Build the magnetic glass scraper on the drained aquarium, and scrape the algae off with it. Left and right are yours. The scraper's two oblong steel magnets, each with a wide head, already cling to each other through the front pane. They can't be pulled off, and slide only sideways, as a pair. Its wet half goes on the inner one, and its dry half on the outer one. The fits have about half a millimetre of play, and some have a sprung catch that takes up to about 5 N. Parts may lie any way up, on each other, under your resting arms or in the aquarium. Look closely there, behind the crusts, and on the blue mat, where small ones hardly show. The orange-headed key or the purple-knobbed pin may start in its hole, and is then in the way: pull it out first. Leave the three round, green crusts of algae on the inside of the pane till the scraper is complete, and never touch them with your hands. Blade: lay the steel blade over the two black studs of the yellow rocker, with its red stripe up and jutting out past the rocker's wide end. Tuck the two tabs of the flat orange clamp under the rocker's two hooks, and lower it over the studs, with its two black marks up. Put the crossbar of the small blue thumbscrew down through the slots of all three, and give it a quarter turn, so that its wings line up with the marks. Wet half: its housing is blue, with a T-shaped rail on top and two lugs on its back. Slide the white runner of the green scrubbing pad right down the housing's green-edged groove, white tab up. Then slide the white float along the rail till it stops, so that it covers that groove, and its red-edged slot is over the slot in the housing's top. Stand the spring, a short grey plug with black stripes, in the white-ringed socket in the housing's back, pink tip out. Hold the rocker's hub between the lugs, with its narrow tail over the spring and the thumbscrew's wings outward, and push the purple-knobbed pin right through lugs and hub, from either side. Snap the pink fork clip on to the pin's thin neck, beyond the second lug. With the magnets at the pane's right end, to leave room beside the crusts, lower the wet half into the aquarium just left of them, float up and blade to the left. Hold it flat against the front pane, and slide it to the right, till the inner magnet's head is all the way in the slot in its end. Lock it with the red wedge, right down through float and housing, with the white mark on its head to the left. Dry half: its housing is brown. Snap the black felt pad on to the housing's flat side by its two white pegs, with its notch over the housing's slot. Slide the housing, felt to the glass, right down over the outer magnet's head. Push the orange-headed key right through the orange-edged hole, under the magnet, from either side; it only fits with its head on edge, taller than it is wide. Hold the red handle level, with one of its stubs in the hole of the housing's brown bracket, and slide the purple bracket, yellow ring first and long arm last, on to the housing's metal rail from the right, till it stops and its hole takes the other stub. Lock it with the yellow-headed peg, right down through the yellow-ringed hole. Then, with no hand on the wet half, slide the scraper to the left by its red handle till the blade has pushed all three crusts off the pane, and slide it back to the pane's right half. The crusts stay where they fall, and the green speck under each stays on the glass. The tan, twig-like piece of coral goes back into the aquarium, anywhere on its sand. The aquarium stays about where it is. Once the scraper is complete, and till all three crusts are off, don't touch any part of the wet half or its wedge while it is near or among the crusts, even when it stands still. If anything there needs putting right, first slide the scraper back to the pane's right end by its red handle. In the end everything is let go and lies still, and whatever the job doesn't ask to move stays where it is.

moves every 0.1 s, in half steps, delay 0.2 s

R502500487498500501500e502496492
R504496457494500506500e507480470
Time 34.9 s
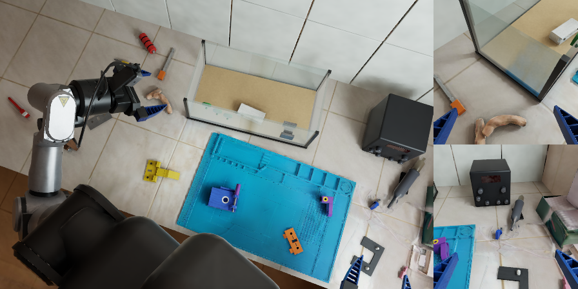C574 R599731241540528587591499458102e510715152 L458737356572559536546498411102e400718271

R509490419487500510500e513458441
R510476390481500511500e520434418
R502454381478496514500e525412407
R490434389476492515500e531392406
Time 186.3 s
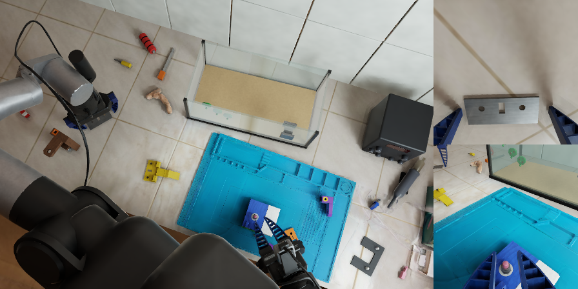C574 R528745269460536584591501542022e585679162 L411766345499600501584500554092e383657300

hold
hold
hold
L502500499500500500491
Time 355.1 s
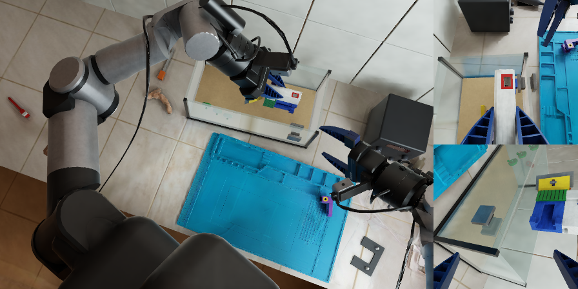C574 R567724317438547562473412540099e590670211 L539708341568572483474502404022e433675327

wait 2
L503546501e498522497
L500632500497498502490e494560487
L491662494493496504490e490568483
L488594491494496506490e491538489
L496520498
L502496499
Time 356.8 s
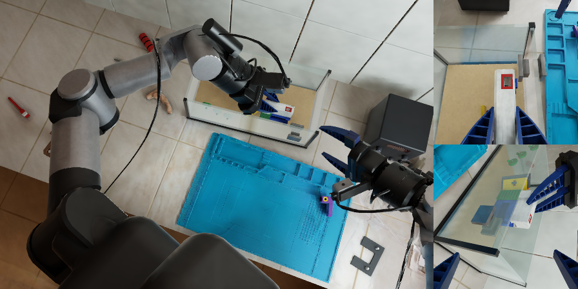C574 R567724317438547562473412540099e590670211 L539730341567572483476500403022e432683325

L498498492
L499498494
L499500494
L499500494
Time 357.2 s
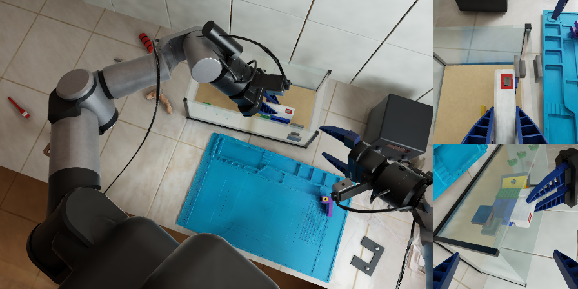C574 R567724317438547562473412540099e590670211 L539730339567572483476500403022e432683325

L496500493
L497502495
L497502495
L498500492
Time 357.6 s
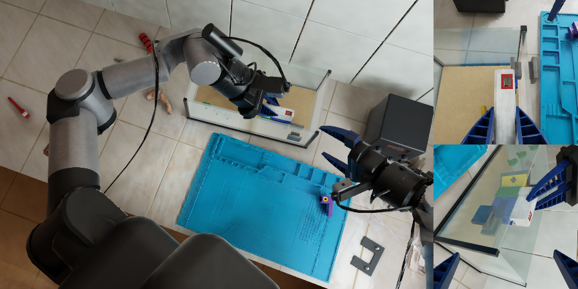C574 R567724317438547562473412540099e590670211 L538729338567572483476500403022e431683325

L498500492501502502490
L497502495
L498502497
hold
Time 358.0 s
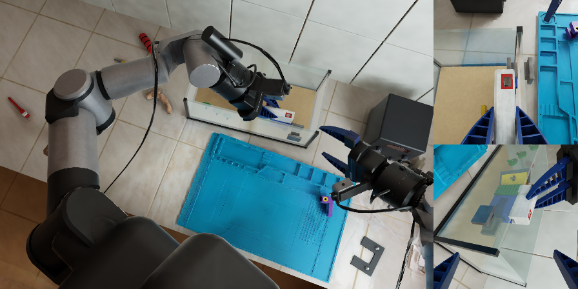C574 R567724317438547562473412540099e590670211 L538729336567573483475500403022e431683325

hold
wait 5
L501500502501500497490
L503502501500500496490
L504502500
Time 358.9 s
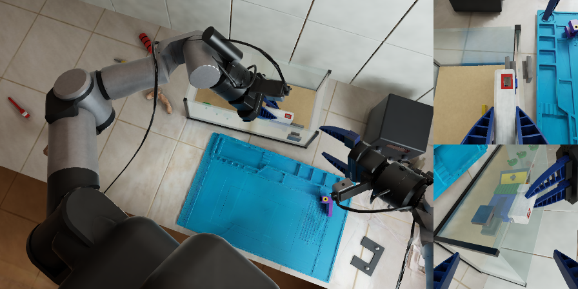C574 R567724317438547562473412540099e590670211 L538729336567572483475501403022e430683325

L508498498
L510496496
L510498496
L510502496
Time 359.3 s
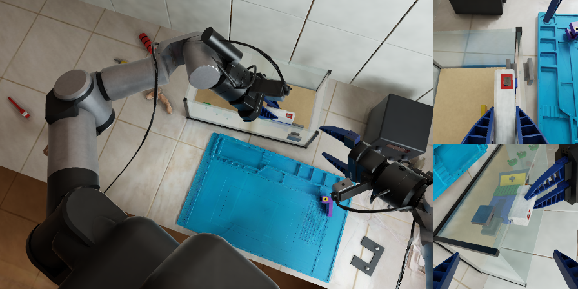C574 R567724317438547562473412540099e590670211 L539729336568571483475501403022e431683325

L511500495
L511500495
L508500498
L508500498
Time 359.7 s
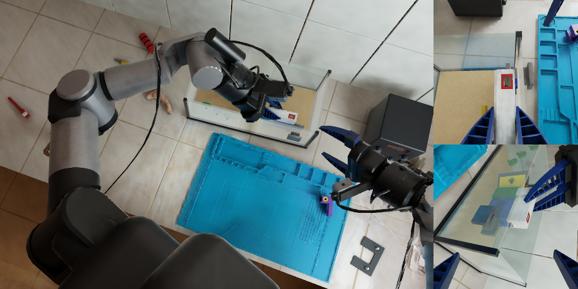C574 R567724317438547562473412540099e590670211 L541729336568572483475501403022e432683325

L511500498
L512498497
L510498496
L510498496
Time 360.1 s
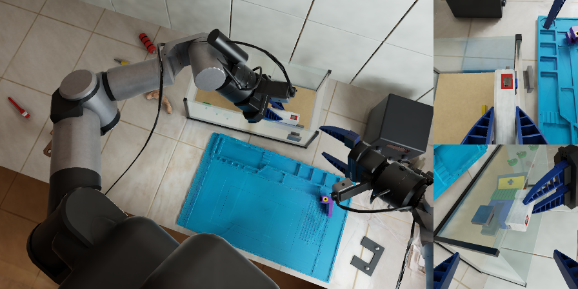C574 R567724317438547562473412540099e590670211 L542730335568572483475501403022e433683325

L511498498
L512498497
L510498496
L511498498
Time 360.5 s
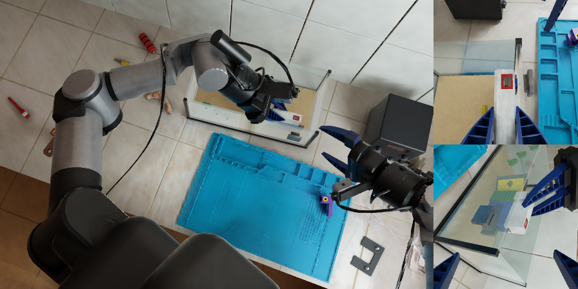C574 R567724317438547562473412540099e590670211 L544730335568572483475501403022e435684325

L512500497
L512498497
L508498498
L508498498
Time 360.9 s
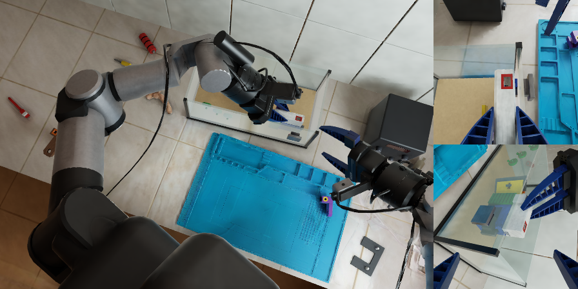C574 R567724317438547562473412540099e590670211 L545730334568572483475501403022e436684325

L512498497
L512498497
L511498498
L511498498
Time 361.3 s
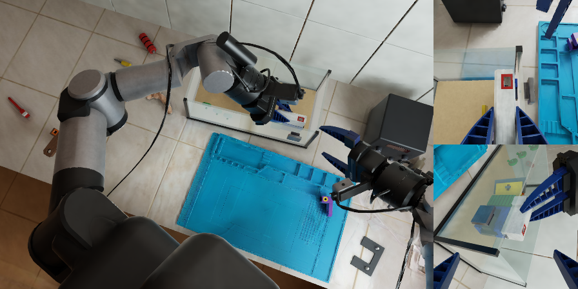C574 R567724317438547562473412540099e590670211 L547730334568572483475501403022e438684325

L512498497
L512498497
L511498498
L511498498501500497490
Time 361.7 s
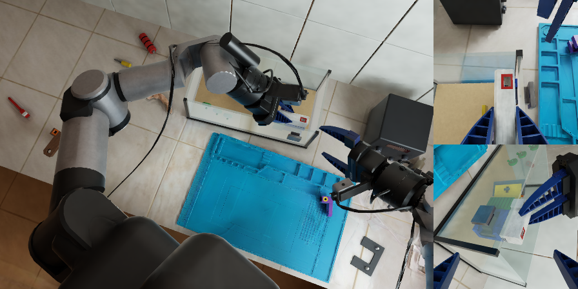C574 R567724317438547562473412540099e590670211 L548730334567572483475501403022e439684325

L511498498
L512498497
L511498498
L511498498
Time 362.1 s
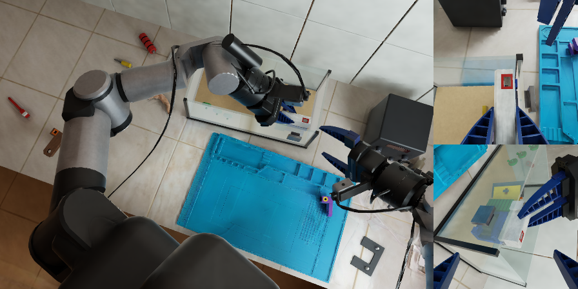C574 R567724317438547562473412540099e590670211 L550730333568571483475501403022e440684325

L511498498
L512498497
L511498498
L511498498
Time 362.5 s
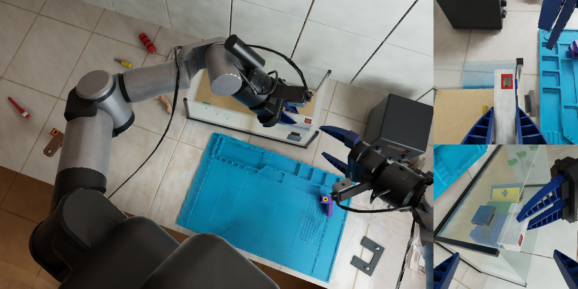C574 R567724317438547562473412540099e590670211 L551730333568571483475501403022e441684325

L511498498
L512498497
L511498498
L508498498
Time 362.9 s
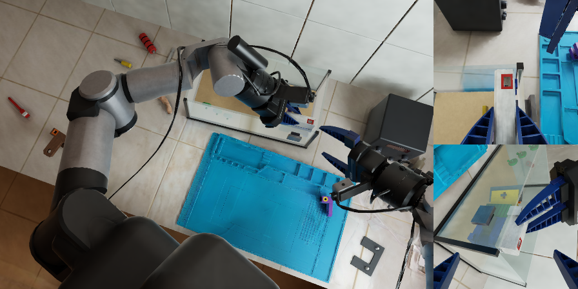C574 R567724317438547562473412540099e590670211 L553730332568571483475501403022e443684325

L500500500
hold
hold
hold
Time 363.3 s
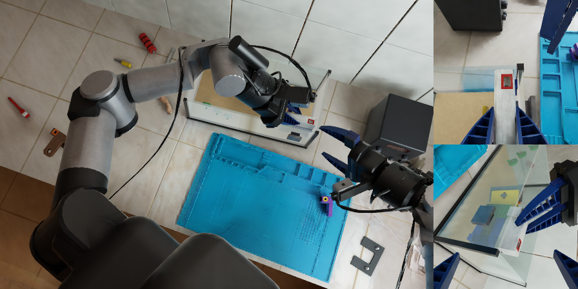C574 R567724317438547562473412540099e590670211 L553730332568571483475501403022e443684325

hold
L500500500500500500514
L500500500500500500508
L500500500498500501506
hold
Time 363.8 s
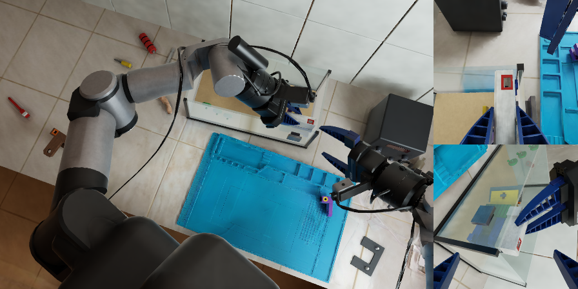C574 R567724317438547562473412540099e590670211 L553730332568571483475501403030e443685325

hold
hold
L499464498
L496426498
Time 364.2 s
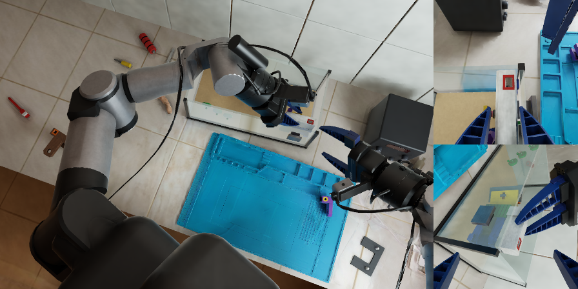C574 R567724317438547562473412540099e590670211 L553730333568571483475501403030e442683325

L466416498
L432430492
L413444492
L409446490
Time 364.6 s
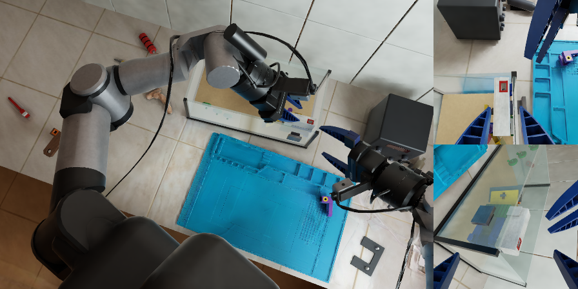C574 R567724317438547562473412540099e590670211 L546715331568571482475500403030e436677327

L407446489
L407446489
L446470496
L482496502
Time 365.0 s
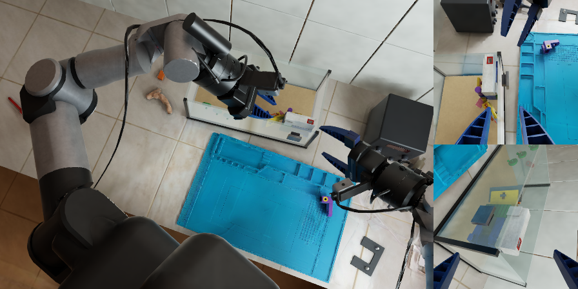C574 R567724317438547562473412540099e590670211 L527702328568571482474500403030e421670326

L496504500
hold
hold
hold
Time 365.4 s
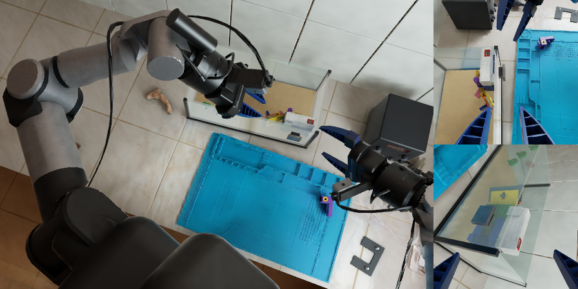C574 R567724317438547562473412540099e590670211 L525701328568571483475501403030e417668325

L498504504e499502498
L500506507501496502500e499510498
L499510514500490500500e501524497
L500514519499484498500e499538494
L495520531496478498500e498548492
L489522544495472496500e496558486
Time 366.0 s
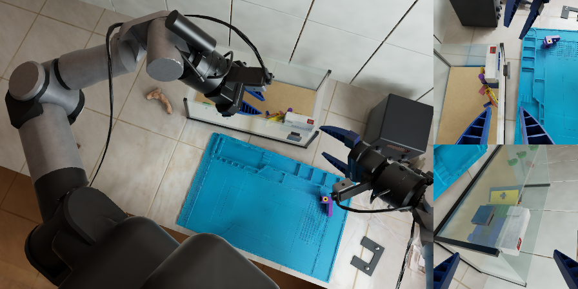C574 R567724317438547562473412540099e590670211 L525703332569571488482501402030e416673324

L480526559493464497500e493568481
L466530575491454496500e491574473
L445534590490444495500e483578461
L417542602488436496500e477580451
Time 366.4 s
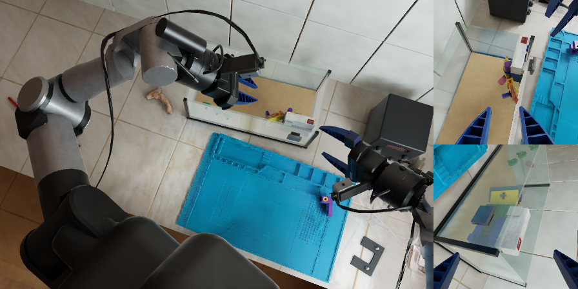C574 R567724317438547562473412540099e590670211 L521708344572570504509497400030e414685319

L386552612485426495500e471578441
L349562613484416496500e466574429
L306574605481408500500e464570419
L267580584482404502500e462562411
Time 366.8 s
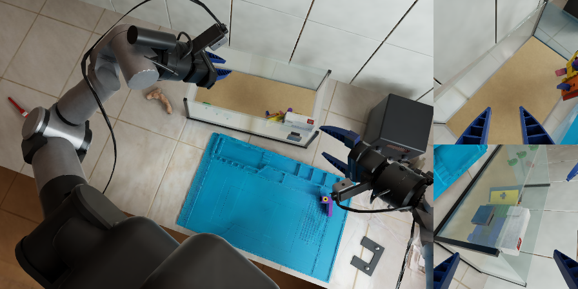C574 R567724317438547562473412540099e590670211 L497718368563570535559487420030e409701308

L235582554483400503500e461552402
L212582519483396506500e462542399
L201572479485398509500e466532399
L206558441488402512500e469522399
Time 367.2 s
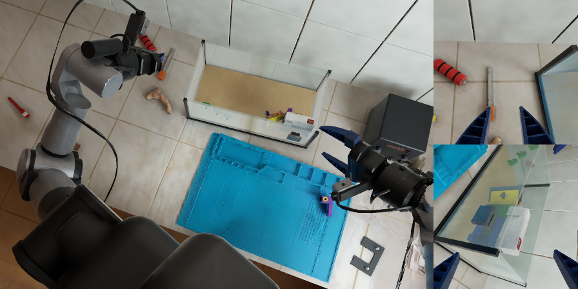C574 R567724317438547562473412540099e590670211 L443735381524577559597482483030e402711289

L222542410489408513500e472512405
L250526390493418516500e477506413
L288510384496428516500e484502423
L333500389497442514500e488498439
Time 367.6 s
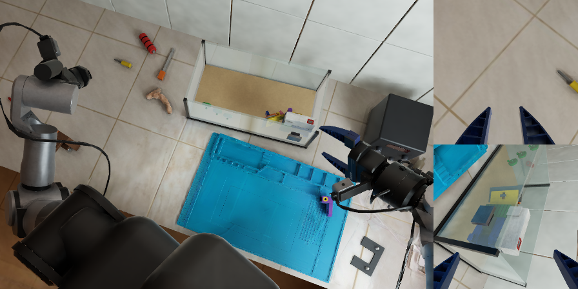C574 R567724317438547562473412540099e590670211 L385744365476581554587493549030e396715271

L383494412497458511500e493496458
L433496447499476505500e497498476
L476498480499490503500e499500491
L494500494
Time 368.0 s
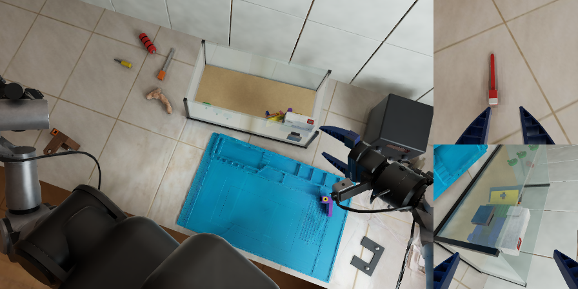C574 R567724317438547562473412540099e590670211 L360743347455579542567499574030e394715261

hold
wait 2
L498528504e507506493
L491580508e523518484
L494598501e529522482
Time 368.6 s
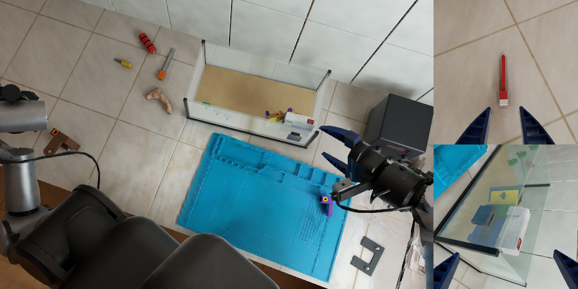C574 R567724317438547562473412540099e590670211 L358744347453578542566500575030e395716260

L502556496e518514491
L503512501
hold
hold
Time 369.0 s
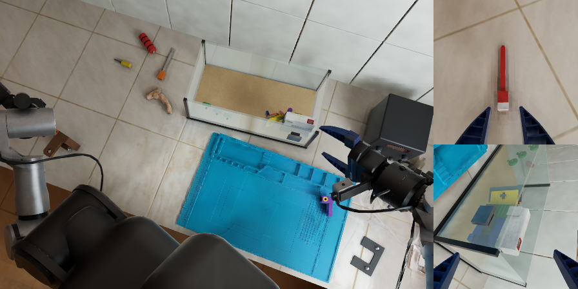C574 R567724317438547562473412540099e590670211 L357756347454579541566500575030e398718258

hold
L493518507e502502503
L475552513496502505500e504504510
L473562509494502506500e505504511
L489534505e502502508
L499508503
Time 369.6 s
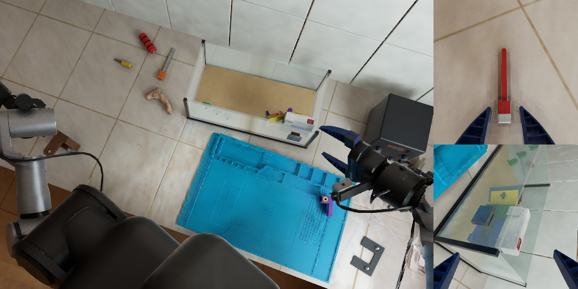C574 R567724317438547562473412540099e590670211 L353764349452578540567503575030e399718259

hold
hold
hold
hold
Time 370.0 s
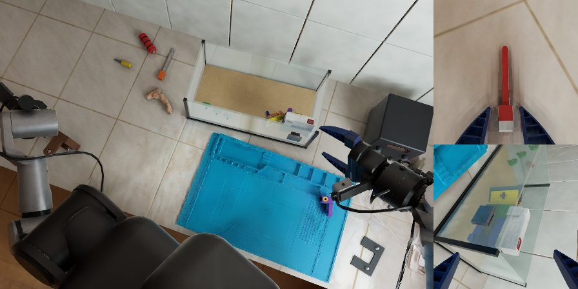C574 R567724317438547562473412540099e590670211 L353765349452578539567503574030e399719259

L501500502500500500471
L498502501500500500471
L500502500500500500485
L499502498500500500488
L501502497499500498488
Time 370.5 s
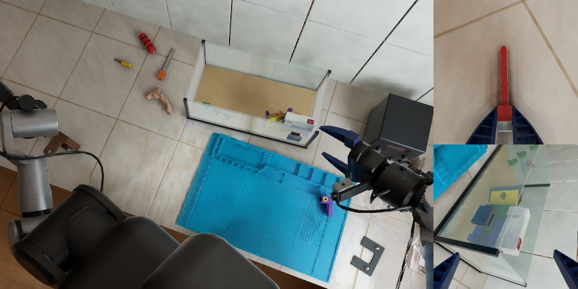C574 R567724317438547562473412540099e590670211 L353765350452578540567503574013e399719259

L501502497497500499488
hold
hold
hold
hold
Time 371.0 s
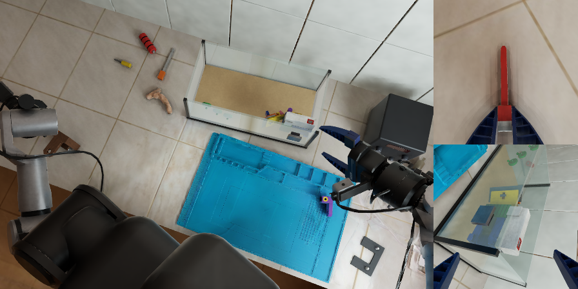C574 R567724317438547562473412540099e589671211 L353765350452578539567504574013e399719260

R509494504499508510500e500510496
R537486508495526534500e498534485
R566486504491540550500e495554477
R564494498493534542500e494546478
R533498496498514520500e496522490
R506498499500502504500
